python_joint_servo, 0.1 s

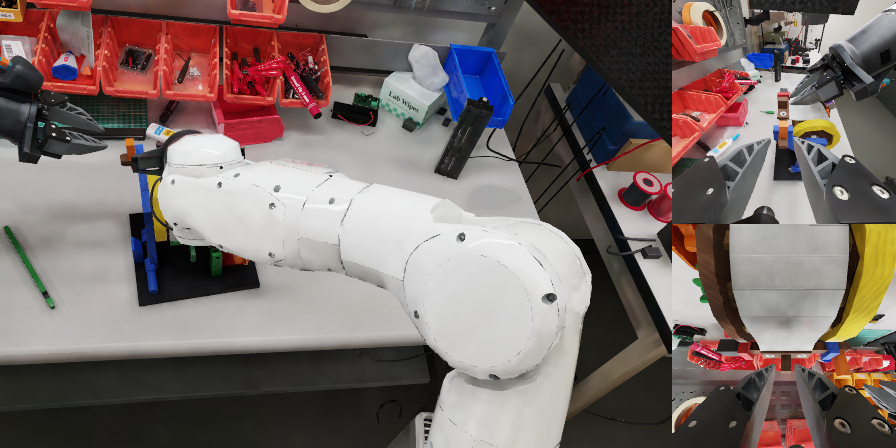R joints 52 -89 -44 -94 -9 -4 34, 579 101 219, 75 21 -63, -28 96 0, 22. L joints -31 -45 54 -48 -97 -2 -80, 565 220 225, 23 -83 -50, -96 -28 3, 26. Camera -15 -8 858, 60 -15 -79, 0 -98 18
right.servo_j([0.910, -1.548, -0.761, -1.636, -0.163, -0.069, 0.600])
right.gripper.move(0.022)
left.servo_j([-0.535, -0.782, 0.941, -0.846, -1.697, -0.038, -1.399])
left.gripper.move(0.026)

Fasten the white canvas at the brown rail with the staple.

right.servo_j([0.994, -1.442, -0.769, -1.769, -0.181, -0.072, 0.581])
right.gripper.move(0.029)
left.gripper.move(0.025)
